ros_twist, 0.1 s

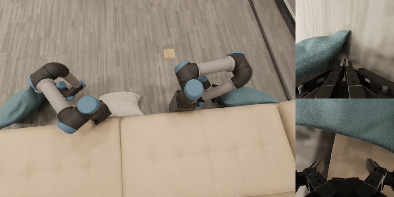R -11 -670 174, -71 -48 -51, -53 -11 84, 85. L 343 912 35, -6 74 -67, 6 -67 -74, 1. Camera -294 10 1534, 30 -5 -95, -15 -99 0

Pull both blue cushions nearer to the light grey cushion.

right_twist: {linear: {x: 0.006, y: -0.062, z: 0.010}, angular: {x: 0.01, y: -0.06, z: 0.08}}
right_gripper: {position: 0.085}
left_twist: {linear: {x: 0.000, y: 0.000, z: 0.000}, angular: {x: 0.00, y: 0.00, z: 0.00}}
left_gripper: {position: 0.000}
